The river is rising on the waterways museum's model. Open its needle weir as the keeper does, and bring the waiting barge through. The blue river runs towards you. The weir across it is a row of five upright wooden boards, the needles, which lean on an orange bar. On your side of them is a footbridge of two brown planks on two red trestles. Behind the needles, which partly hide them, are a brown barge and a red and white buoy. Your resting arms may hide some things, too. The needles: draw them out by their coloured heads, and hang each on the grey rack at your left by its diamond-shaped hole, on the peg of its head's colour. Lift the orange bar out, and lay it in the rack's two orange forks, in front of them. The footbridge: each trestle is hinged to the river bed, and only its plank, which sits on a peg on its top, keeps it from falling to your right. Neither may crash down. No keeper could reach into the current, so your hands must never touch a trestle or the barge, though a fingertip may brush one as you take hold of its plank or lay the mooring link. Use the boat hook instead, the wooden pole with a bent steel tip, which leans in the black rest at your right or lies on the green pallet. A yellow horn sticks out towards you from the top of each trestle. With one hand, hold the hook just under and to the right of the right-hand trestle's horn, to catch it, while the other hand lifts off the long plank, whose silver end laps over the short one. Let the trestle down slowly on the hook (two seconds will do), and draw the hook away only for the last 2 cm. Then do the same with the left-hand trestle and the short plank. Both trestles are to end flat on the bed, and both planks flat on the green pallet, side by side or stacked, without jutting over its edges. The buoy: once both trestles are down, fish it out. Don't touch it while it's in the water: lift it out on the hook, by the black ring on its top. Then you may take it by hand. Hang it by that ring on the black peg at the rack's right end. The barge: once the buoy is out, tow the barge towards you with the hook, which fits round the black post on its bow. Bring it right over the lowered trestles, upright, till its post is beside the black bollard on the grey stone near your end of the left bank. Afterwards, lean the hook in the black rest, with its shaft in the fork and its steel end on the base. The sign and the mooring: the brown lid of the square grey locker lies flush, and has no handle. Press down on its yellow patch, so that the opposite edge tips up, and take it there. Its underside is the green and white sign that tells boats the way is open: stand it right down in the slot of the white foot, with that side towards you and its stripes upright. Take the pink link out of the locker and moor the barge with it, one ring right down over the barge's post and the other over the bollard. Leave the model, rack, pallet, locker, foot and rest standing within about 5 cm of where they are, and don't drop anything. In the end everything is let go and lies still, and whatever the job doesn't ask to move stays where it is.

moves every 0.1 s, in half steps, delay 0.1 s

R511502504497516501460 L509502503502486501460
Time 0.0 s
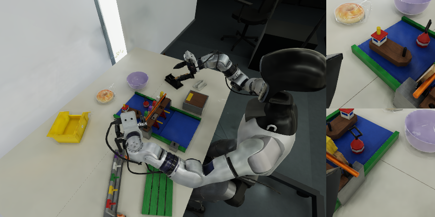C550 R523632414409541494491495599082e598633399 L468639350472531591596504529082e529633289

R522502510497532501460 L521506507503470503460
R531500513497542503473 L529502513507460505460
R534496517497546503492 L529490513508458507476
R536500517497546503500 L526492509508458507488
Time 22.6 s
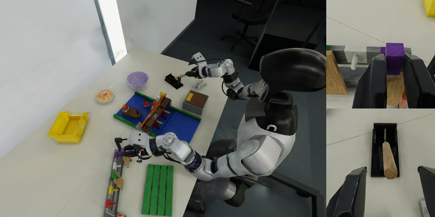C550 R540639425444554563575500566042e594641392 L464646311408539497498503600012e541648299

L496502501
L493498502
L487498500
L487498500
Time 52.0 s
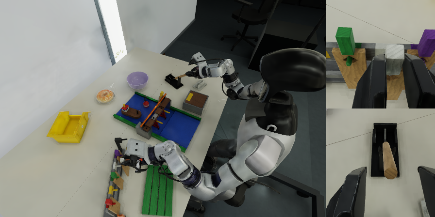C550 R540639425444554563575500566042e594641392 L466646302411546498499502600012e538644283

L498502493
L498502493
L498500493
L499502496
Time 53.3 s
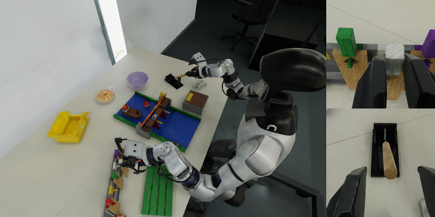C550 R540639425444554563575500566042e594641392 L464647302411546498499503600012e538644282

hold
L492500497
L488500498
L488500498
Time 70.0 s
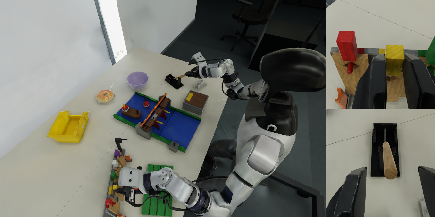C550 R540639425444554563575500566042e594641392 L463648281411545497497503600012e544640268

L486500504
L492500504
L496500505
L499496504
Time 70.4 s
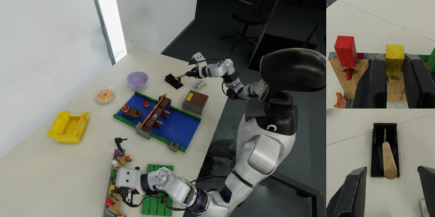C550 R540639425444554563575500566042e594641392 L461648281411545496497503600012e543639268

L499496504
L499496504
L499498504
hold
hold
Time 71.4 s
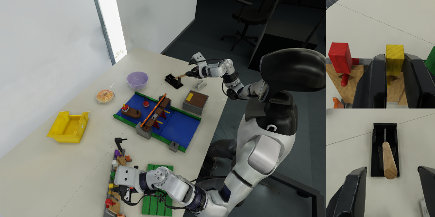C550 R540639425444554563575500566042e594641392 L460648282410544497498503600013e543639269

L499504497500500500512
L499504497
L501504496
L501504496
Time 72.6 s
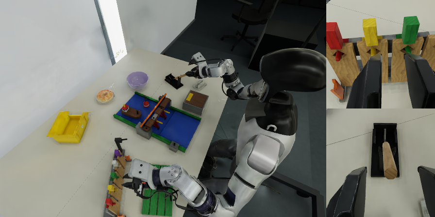C550 R540639425444554563575500566042e594641392 L470645289410543507513512598017e547640266

L526504571480544495500
L526504571481544493500
L524502570480542495500
L524504570480542495500
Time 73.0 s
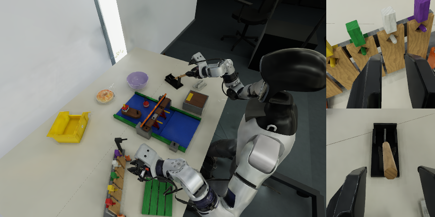C550 R540639425444554563575500566042e594641392 L474644301415547524538523589017e544635264

L525504568480542495500
L525502566480542495500
L522502563480540495500
L522506563480540495500
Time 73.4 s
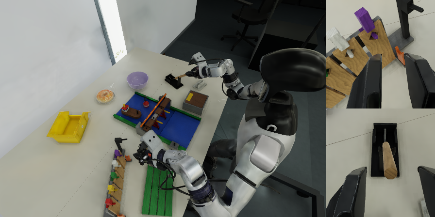C550 R540639425444554563575500566042e594641392 L478644314425552540560532573017e540629264

L520508562480540497500
L518512562478538496500
L516512563480538497500
L513516564479538495500e467464527
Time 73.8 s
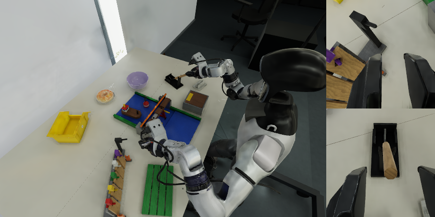C550 R540639425444554563575500566042e594641392 L481644325435558550575538554017e535624266

L512518562479538495500
L509520563479538495500
L509526563479538495500
L509524565478538496500
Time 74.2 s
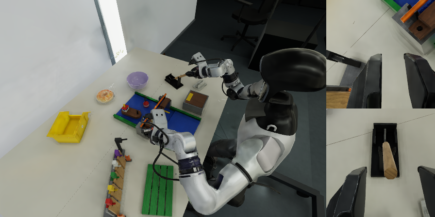C550 R540639425444554563575500566042e594641392 L484645337450565557586542528017e529618272

L509522565480538497500
L507520564479538499500
L504518565479540499500
L504516567479540499500
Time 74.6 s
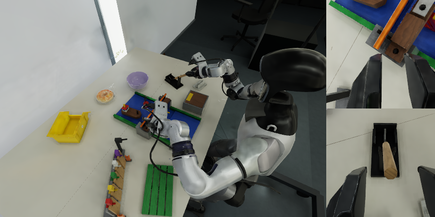C550 R540639425444554563575500566042e594641392 L488649349466573559591542501017e525614281

L504516567479540499500
L502514560481536500500
L502508554485530501500
L499504544489524500500
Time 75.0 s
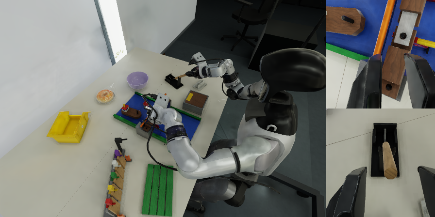C550 R540639425444554563575500566042e594641392 L490653361481581556588539474017e522611292

L496498528493514502500
L497494527495512502500
L497490527497512503500
L500490530497514501500
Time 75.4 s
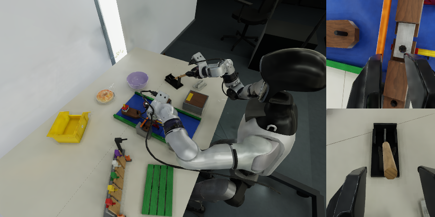C550 R540639425444554563575500566042e594641392 L491655365487584552585536462017e521611299

L497488527497512501500
L498490525497510501500
L499488525499510502500
L499490525499510502500
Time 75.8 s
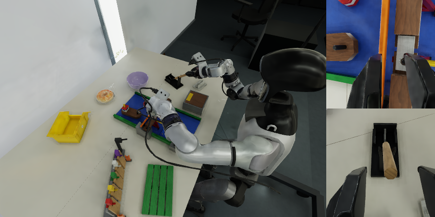C550 R540639425444554563575500566042e594641392 L491656369492586550583534455017e522610303

L499488521499508504500
L497486516
L497484509
L499484510
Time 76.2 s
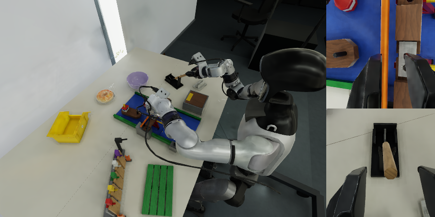C550 R540639425444554563575500566042e594641392 L491656370493587549581534451017e522610306

L499484510
L497484509
L497488508
L500492506
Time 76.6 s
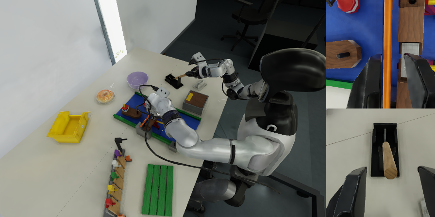C550 R540639425444554563575500566042e594641392 L491655371492587549580535451017e522610307

L501496504
L501496503
hold
hold
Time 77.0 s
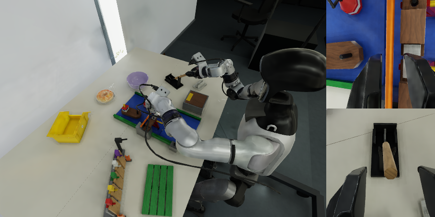C550 R540639425444554563575500566042e594641392 L491654371492586550580535452017e522610307

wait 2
L490520499500498500500
L480542497
L482542498
L487532495
L492524497
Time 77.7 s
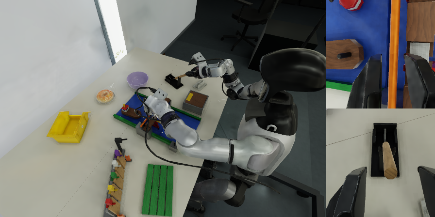C550 R540639425444554563575500566042e594641392 L488658372492586551581536453017e523612308

L496524499
L497520497
L499514496
L499516496498498499493
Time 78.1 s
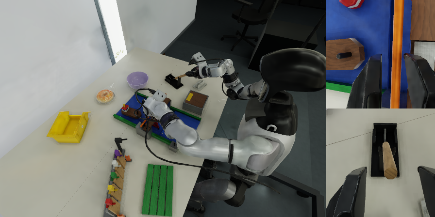C550 R540639425444554563575500566042e594641392 L488660372491586551581536453017e523613309

L499518497498498499493
L501518498498500499495
L501514496
L499514496
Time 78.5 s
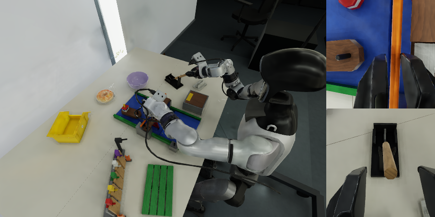C550 R540639425444554563575500566042e594641392 L488661372492586551581536453011e523613310

L499514496
L499514496498500499489
L499514496498498499489
L496510499499498502495
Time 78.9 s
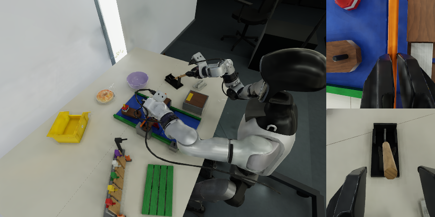C550 R540639425444554563575500566042e594641392 L488661372493586551580535452005e523613309

L496510499499498502495
L497510497499498502495
L498486495
L498460493
L494458462502492507500
L497464437504488512500
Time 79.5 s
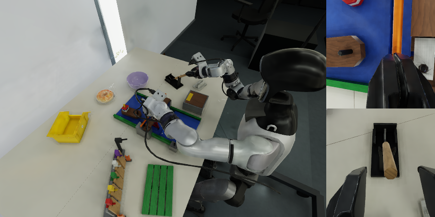C550 R540639425444554563575500566042e594641392 L487658370490586550581537453000e523612307

L502476435505488515500
L500500500500500500500
L500500500500500500500
L493500495
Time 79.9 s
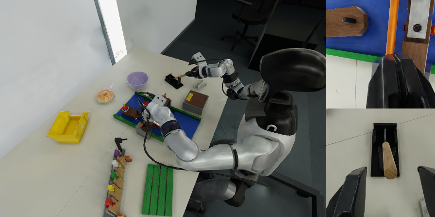C550 R540639425444554563575500566042e594641392 L486656365485585550581540457000e521610297

L492490476501496504500
L506496502
L503496503
hold
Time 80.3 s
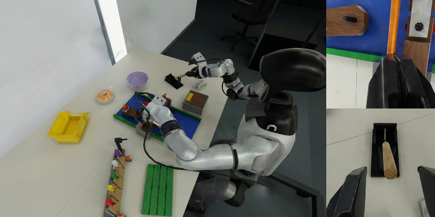C550 R540639425444554563575500566042e594641392 L485656361482585549581542458000e521610298

hold
L513498524500504494517
L522500540500508489517
L519500541500508489513
L510508531501506492500
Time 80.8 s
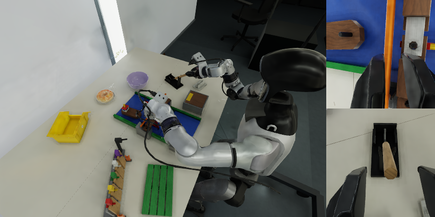C550 R540639425444554563575500566042e594641392 L488656367488586550581538455015e522611302

L504516525500506494500
L503516522499506496500
L504514514
L498512506
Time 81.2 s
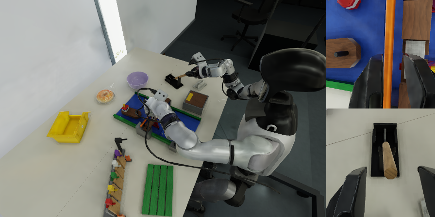C550 R540639425444554563575500566042e594641392 L489659371492586551581535453016e523612307

L497512503
L495514502
L494516500
L496512501
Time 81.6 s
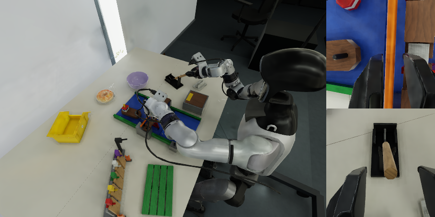C550 R540639425444554563575500566042e594641392 L489660372492586551581535453016e523613308

L498508499
L498510499499500502494
L497516501499500502494
L497512501
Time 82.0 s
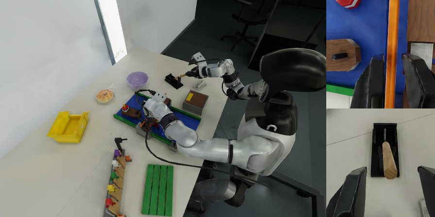C550 R540639425444554563575500566042e594641392 L488662372492585551581535454012e523614309

L498506499
L499504497
L501504498
hold
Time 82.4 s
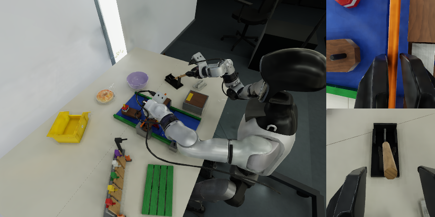C550 R540639425444554563575500566042e594641392 L488663372492585552581536454010e523614309

L501502498497502501489
L500502500497502501489
L501502498498502499492
L501502498498500499492
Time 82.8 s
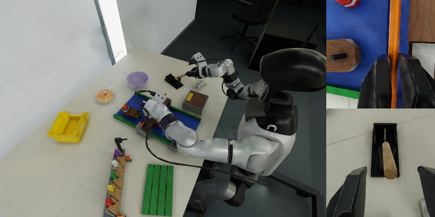C550 R540639425444554563575500566042e594641392 L488663372492585551581536453008e523614309

L502502501498500499492
hold
hold
hold
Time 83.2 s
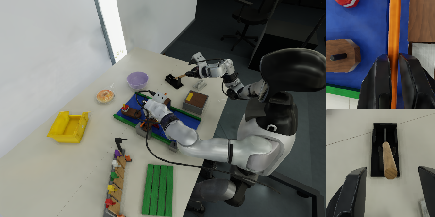C550 R540639425444554563575500566042e594641392 L488663372492586551581536453008e523614309

hold
L503488499
L504476499
L503456492
L503440486
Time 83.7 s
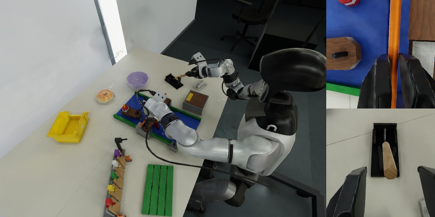C550 R540639425444554563575500566042e594641392 L488661371491586549581535453008e523613308

L496450463506496508492
L495466443509490516492
L496476433512488521492
L504482436510490520492
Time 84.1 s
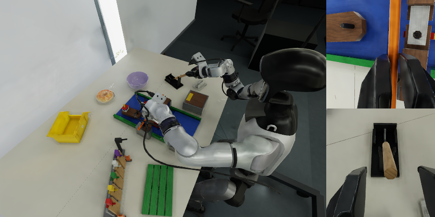C550 R540639425444554563575500566042e594641392 L485656361484586548581540457008e522610298

L502480435512490521492
L497480431512488521492
L499480461510494514492
L498480463510494514492
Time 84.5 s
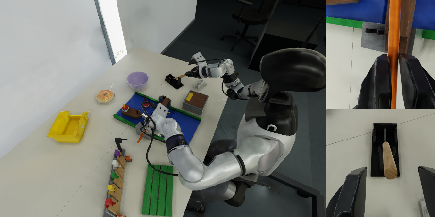C550 R540639425444554563575500566042e594641392 L485655346470582549579550465008e524610281

L493482449511490517492
L490482426512486521492
L495480460509494516492
L496476463510496519492
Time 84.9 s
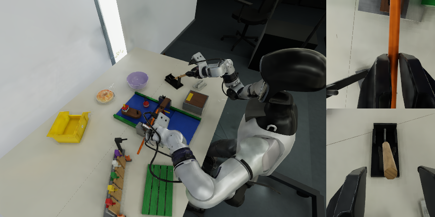C550 R540639425444554563575500566042e594641392 L484655335460578548577557472008e529608272

L492480450510492519492
L488482426509488522492
L493478461509494516492
L493478461510494519492
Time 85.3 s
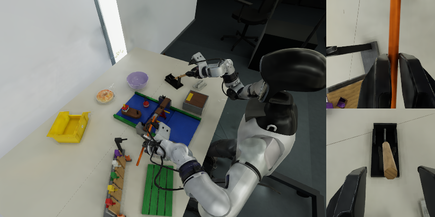C550 R540639425444554563575500566042e594641392 L482654325451574547574563477008e534605265

L492480450510492519492
L489484424509488522492
L493480459509494516492
L491486459509494516492
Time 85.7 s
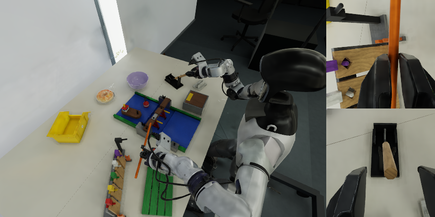C550 R540639425444554563575500566042e594641392 L481652314442567545568571483008e541600260

L488494445508490518492
L482498419507484522492
L474504423508486520492
L469512427507488517492
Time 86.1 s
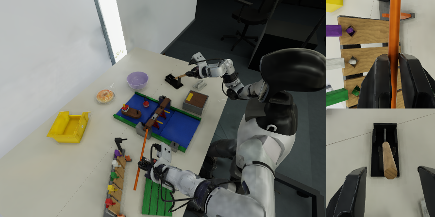C550 R540639425444554563575500566042e594641392 L479652304433560544562578490008e545596258

L463518430505490517492
L474512448502494511492
L475510457501496509492
L475510462501494509492
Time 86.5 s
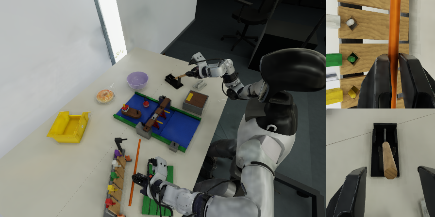C550 R540639425444554563575500566042e594641392 L474655293427553543557582496008e545598258

L475514463501494509492
L480510465499494508492
L483504471500496506492
L486502474500496506492
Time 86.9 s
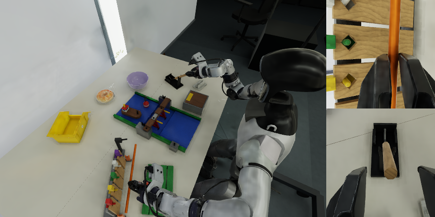C550 R540639425444554563575500566042e594641392 L471658290425551542555583497008e543601258

L487502476501496504492
L487502476499496504492
L487502476498496506492
L489502477498496506492
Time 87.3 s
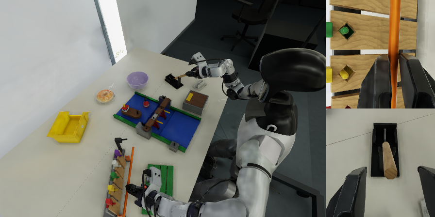C550 R540639425444554563575500566042e594641392 L469659287423550541554584498008e542603258

L492500480
L495496485
L496494488
L498496489
